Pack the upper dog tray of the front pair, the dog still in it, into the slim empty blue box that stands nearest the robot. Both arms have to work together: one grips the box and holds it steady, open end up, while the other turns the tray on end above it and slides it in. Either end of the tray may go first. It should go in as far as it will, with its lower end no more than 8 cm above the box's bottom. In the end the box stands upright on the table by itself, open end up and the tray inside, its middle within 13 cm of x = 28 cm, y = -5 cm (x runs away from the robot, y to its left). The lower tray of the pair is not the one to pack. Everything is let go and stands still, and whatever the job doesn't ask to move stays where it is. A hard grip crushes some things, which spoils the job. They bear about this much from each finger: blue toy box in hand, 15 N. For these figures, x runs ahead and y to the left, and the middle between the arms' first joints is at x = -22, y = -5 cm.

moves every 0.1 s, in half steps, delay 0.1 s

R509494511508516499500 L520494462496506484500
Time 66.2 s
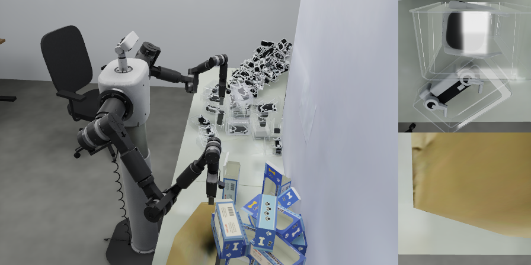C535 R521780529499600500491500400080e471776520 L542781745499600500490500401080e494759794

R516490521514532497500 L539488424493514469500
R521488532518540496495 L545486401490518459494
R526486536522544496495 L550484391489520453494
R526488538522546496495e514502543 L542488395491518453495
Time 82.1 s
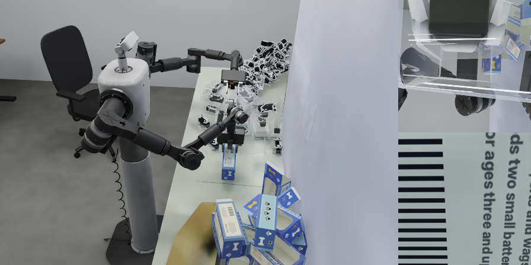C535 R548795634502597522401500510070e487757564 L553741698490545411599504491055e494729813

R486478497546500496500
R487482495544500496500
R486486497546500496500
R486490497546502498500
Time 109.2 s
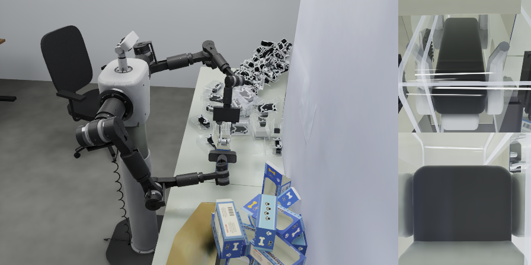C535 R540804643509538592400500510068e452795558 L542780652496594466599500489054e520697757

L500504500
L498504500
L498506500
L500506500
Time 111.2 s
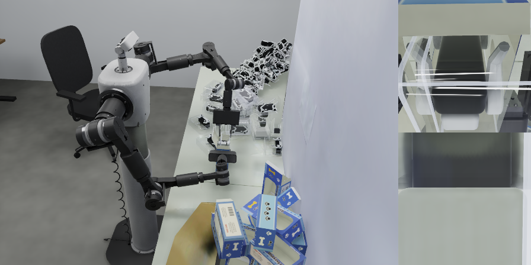C535 R540804643509538592400500510068e452795558 L542785652496594466599500489054e520700757

L498506500
hold
L498504500
L500504500
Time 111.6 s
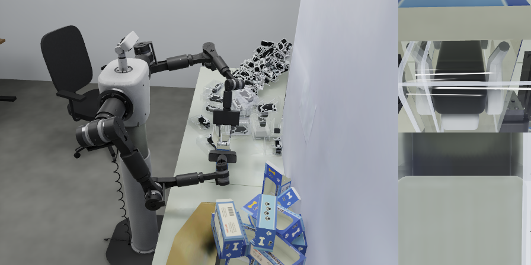C535 R540804643509538592400500510068e452795558 L542786652496594466599500489054e520700757

L500506500
L498506502
L498504500
L500504500
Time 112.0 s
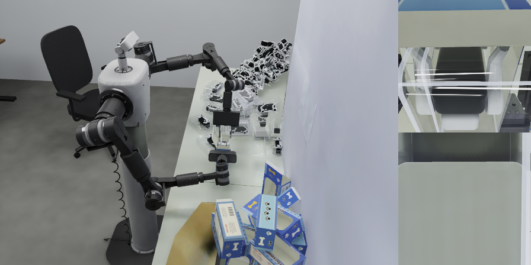C535 R540804643509538592400500510068e452795558 L542786652496594466599500489054e520701757

L500506500
L498506500
L498504500
hold
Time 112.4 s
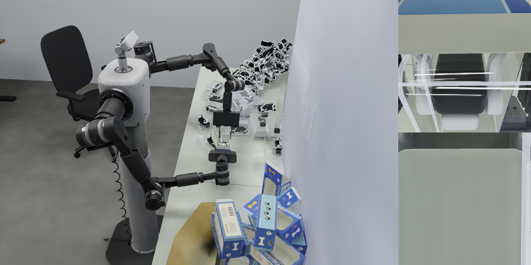C535 R540804643509538592400500510068e452795558 L542787652496594466599500489054e520701757

hold
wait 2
L500500500500500500514
L500500500500500500511
L500500502500500500505
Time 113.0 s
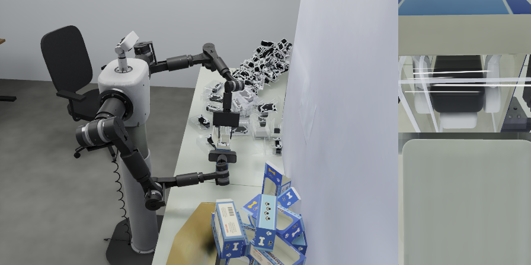C535 R540804643509539592400500510068e452795558 L542788652496594466599500489066e520701757

hold
hold
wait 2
L501482506
L501464512
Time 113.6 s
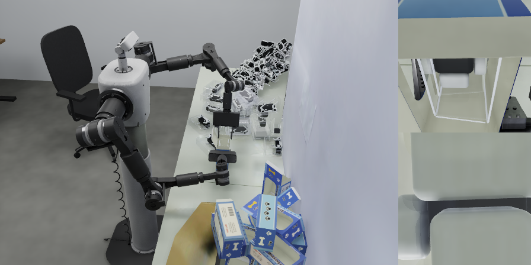C535 R540804643509539592400500510068e452795558 L542788652495594466599501489065e520700758

R500498500500500500514 L504448522
R500500500500500500512 L507434527
R498496480 L507430533
R496490462 L508430537
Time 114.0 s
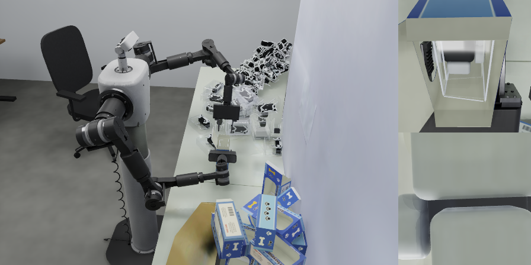C535 R539803643508538592400500508080e452795556 L542775658495594466599501489065e519695763

R496480442 L507440535
R495472428 L507452531
R497466426 L506474518
R497460428 L505492506e496486502
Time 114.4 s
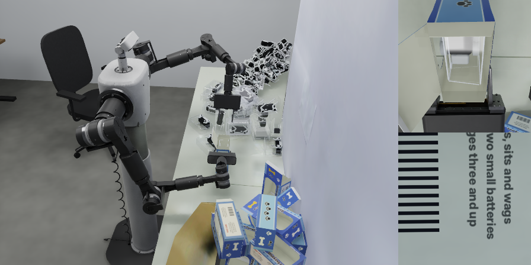C535 R537797630508538592400500508080e452796550 L544765664496594466599501490065e517690768

R496460440 Le498490498
R498462454e506496483
R502480476e504498498
R503494494
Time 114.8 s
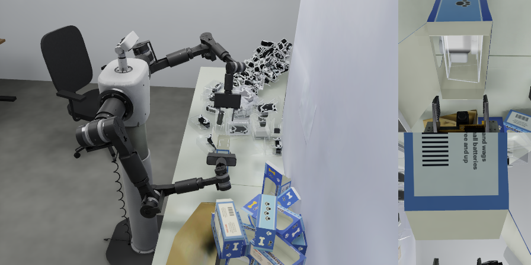C535 R537790620508538592400500509080e452795545 L544765664495594466599501489065e517689769

hold
hold
L499486506510518501500
L499472514522534502500
L505464514526542501500
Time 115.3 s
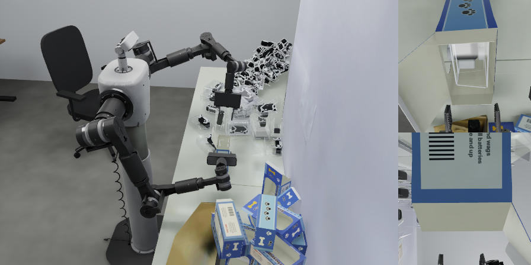C535 R537790620508538592400500509080e453795545 L543762667490596474597504476065e517687763

L508464517530548501500
L510468519530550501500
L510470519530550501500
L510478521530548501500
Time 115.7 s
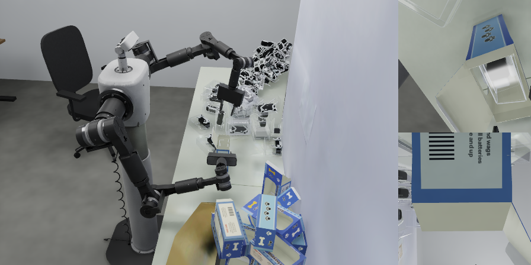C535 R537790620508538592400500509080e453795545 L544755672483599502581515443065e516681747

L512482523532550503500
L515488527532550503500
L515494529532548501500
L519500530534548501500
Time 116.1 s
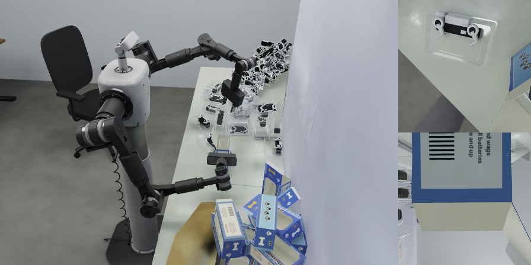C535 R537790620508538592400500509080e453795545 L548753679488594532553533422065e514679731

L521506532534548503500
L527514534532548503500
L534520535532548501500e488496461
L538526537532550503500e489498469
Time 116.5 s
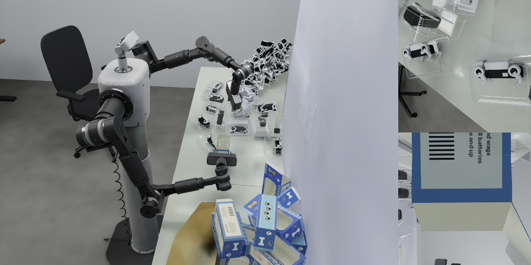C535 R537790620508538592400500509080e453795545 L554755687503583556522554419065e512678721

L540528538532550503500
L544534538532550503500
L544540538531550505500
L546546538531548505500
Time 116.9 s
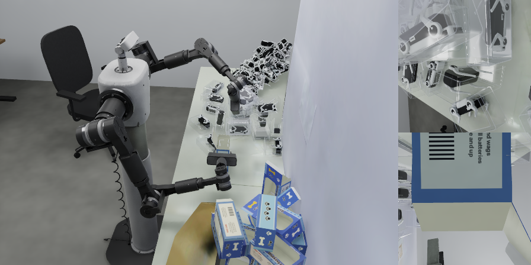C535 R537790620508538592400500509080e453795545 L565761695527568568490572432065e511679717

L546550540530548503500
L540546534524540504500
L531540529520534504500
L518520516512518501500
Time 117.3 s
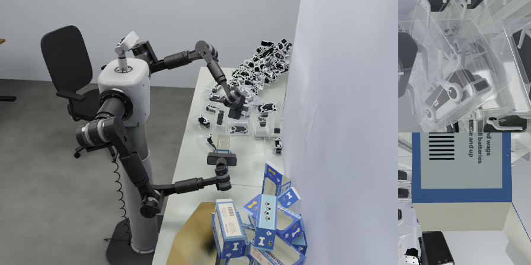C535 R537790620508538592400500509080e453795545 L574771702548555568470583454065e512682717

L501506506
hold
hold
L502510504504494498460
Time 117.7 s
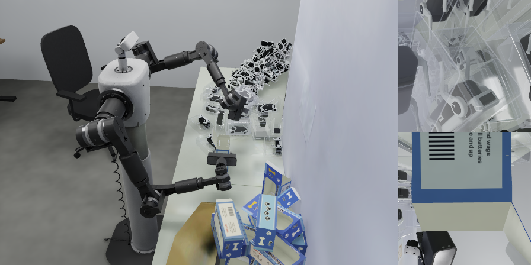C535 R537790620508538592400500509080e453795545 L574772703549554568469584456065e512684716

L505522508508488495460
L507534511510484495460
L510538515511480493470
L512542519511484493485
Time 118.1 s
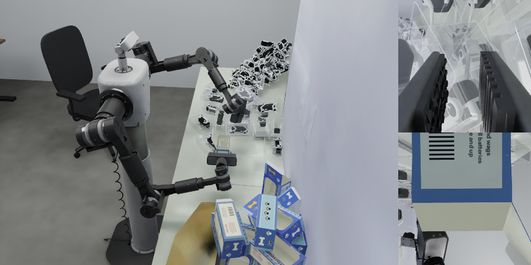C535 R537790620508538592400500509080e453795545 L576777706542547578479588458000e512692711

L510546521510488495500
L510544525504492500500e507560505
L513540529e512544521
L511538531
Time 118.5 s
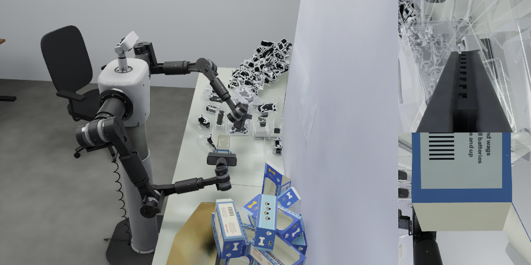C535 R537790620508538592400500509080e453795545 L579785711539543582482590461000e513704709

L513530529
L510520525
L508516521
L504508518
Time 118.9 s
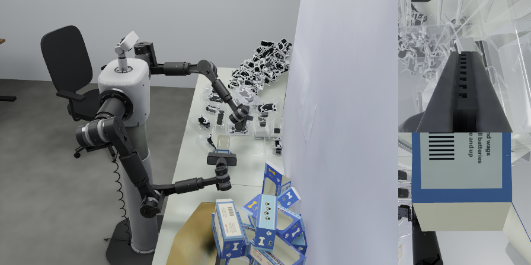C535 R537790620508538592400500509080e453795545 L581790716538543582482590461000e514707712

L499502514
L499500514
L499500514e506504520
L499500512e506506522
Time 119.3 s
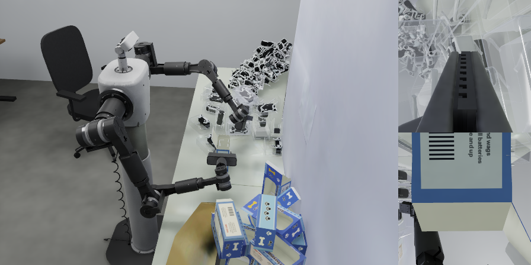C535 R537790620508538592400500509080e453795545 L582790719539543582482590461000e515707715

L497504512
L493500513
L487498511
L487498509
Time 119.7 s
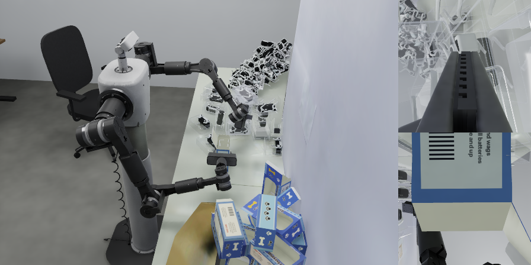C535 R537790620508538592400500509080e453795545 L580791722538543582482590461000e516707718

L487498507
L487498507
L487498509
L489498509
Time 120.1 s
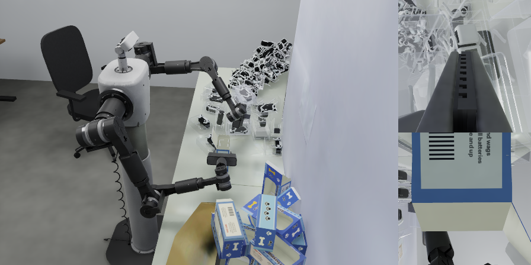C535 R537790620508538592400500509080e453795545 L577791723538543582482590461000e517705720

L489498509
L492500505
hold
hold
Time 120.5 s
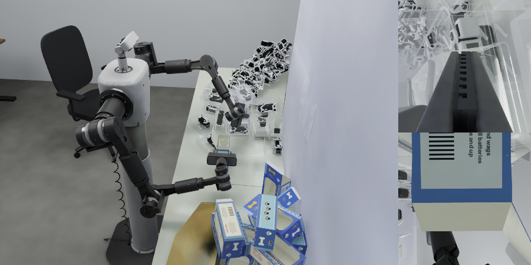C535 R537790620508538592400500509080e453795545 L575791724538543582482590461000e517703722

hold
L494498503
L489498507
L487498507
L487498507
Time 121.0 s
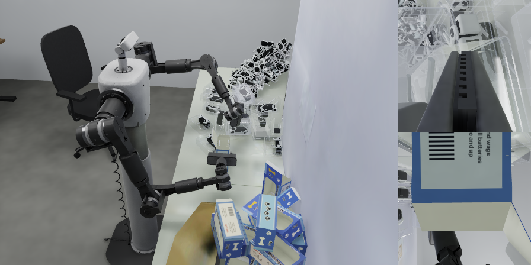C535 R537790620508538592400500509080e453795545 L573791725538543582482590461000e517702723

L487500507
L487500507
L492500505
hold
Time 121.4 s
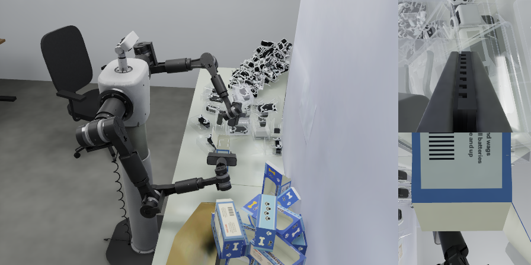C535 R537790620508538592400500509080e453795545 L571791727538543582482590461000e518701723

L501498488
L503496474
L502492460
L499490452
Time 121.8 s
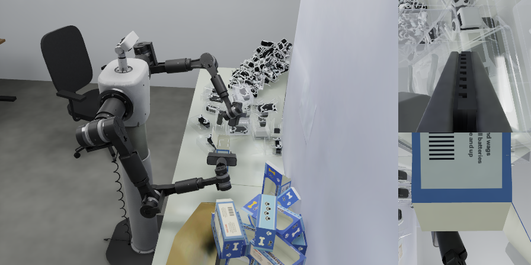C535 R537790620508538592400500509080e453795545 L572789722538543582483590461000e517701721

L497480448
L495472446
L493466452
L492462459
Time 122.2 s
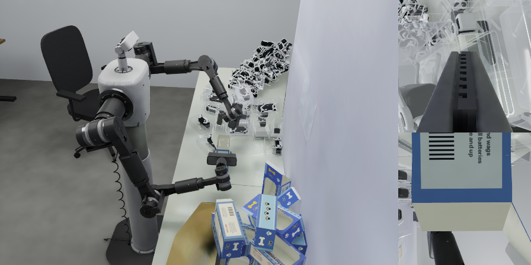C535 R537790620508538592400500509080e453795545 L570785712538543582482590461000e515701714

L493464469
L496468476
L497482486e500500500
L500494496e502506504
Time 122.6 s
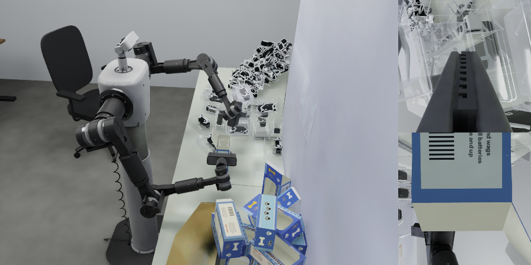C535 R537790620508538592400500509080e453795545 L569777707538543582483591461000e513698712

hold
hold
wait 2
L500500500500500500540
L500500500500500500540
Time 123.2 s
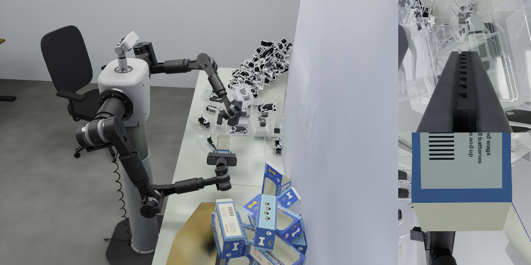C535 R537790620508538592400500509080e453795545 L569777707538543582482590461014e513698712

L500500500500500500540
L500502500500500500535
L500500500500500500520
L500500500500500500505
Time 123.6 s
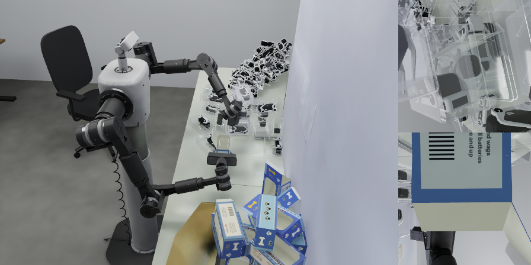C535 R537790620508538592400500509080e453795545 L569777707538543582482590461069e513698712

hold
hold
hold
hold
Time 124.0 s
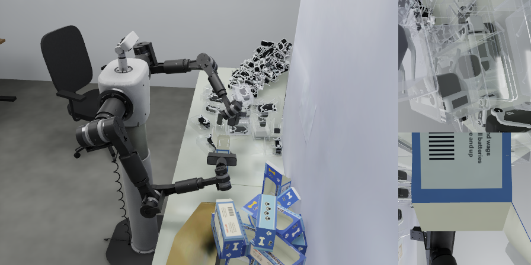C535 R537790620508538592400500509080e453795545 L569777707538543582482590461069e513698712

hold
hold
hold
hold
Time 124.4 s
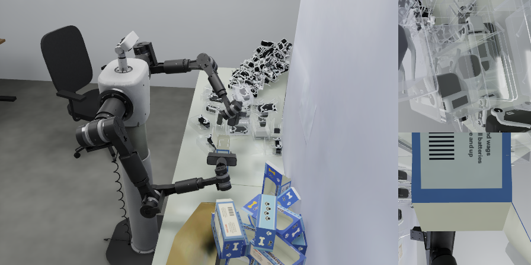C535 R537790620508538592400500509080e453795545 L569777707538543582482590461069e513698712

hold
hold
hold
hold
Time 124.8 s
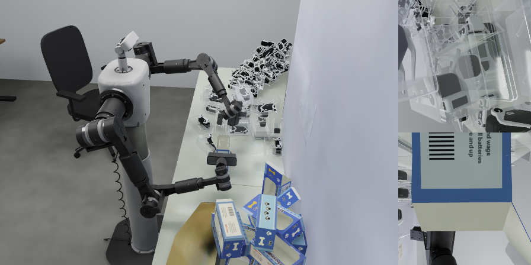C535 R537790620508538592400500509080e453795545 L569777707538543582482590461069e513698712

done
